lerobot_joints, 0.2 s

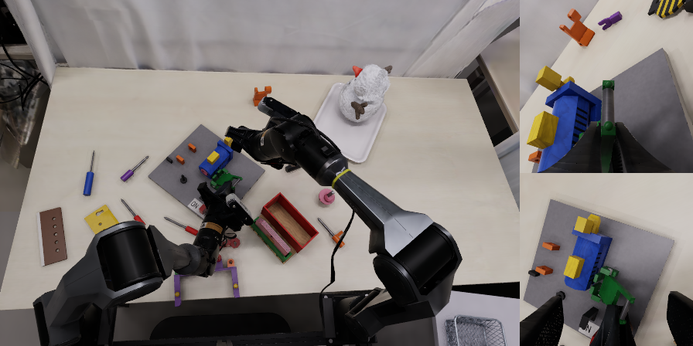R joints 35 99 -80 -1 51 54, 349 -61 204, 35 22 -91, -26 -91 -32, 71. L joints -69 123 -43 -54 -61 59, 309 -9 72, 90 -26 -34, -43 -56 -71, 8. Camera -3 0 859, 41 -11 -91, -2 -99 11
{"right_j1.pos": 35.2, "right_j2.pos": 99.4, "right_j3.pos": -79.7, "right_j4.pos": -0.7, "right_j5.pos": 51.2, "right_j6.pos": 53.8, "right_grip.pos": 71, "left_j1.pos": -68.5, "left_j2.pos": 122.6, "left_j3.pos": -42.7, "left_j4.pos": -54.2, "left_j5.pos": -61.0, "left_j6.pos": 59.1, "left_grip.pos": 8}

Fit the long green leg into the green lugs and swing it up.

{"right_j1.pos": 35.2, "right_j2.pos": 99.4, "right_j3.pos": -79.7, "right_j4.pos": -0.7, "right_j5.pos": 51.2, "right_j6.pos": 53.8, "right_grip.pos": 72, "left_j1.pos": -65.5, "left_j2.pos": 118.8, "left_j3.pos": -41.2, "left_j4.pos": -50.3, "left_j5.pos": -55.6, "left_j6.pos": 53.4, "left_grip.pos": 0}
